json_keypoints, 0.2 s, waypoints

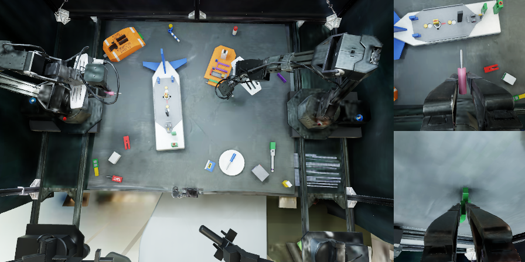R 144 -229 28, 20 -33 -92, 86 51 1, 6. L -7 266 258, 0 -47 -88, -100 0 0, 10. Camera -248 -16 963, 18 0 -98, 3 -100 0
{"right": {"points": [120.0, -189.7, 138.4, 133.5, -235.8, 27.7, 155.4, -222.7, 27.9]}, "left": {"points": [-6.9, 322.6, 363.2, -21.8, 265.6, 257.5, 8.5, 265.6, 257.6]}}

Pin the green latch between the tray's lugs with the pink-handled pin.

{"right": {"points": [117.1, -183.4, 154.0, 132.7, -229.2, 43.8, 149.9, -219.0, 43.8]}, "left": {"points": [-19.4, 307.0, 337.2, -30.1, 250.0, 231.7, -10.1, 249.7, 231.7]}}
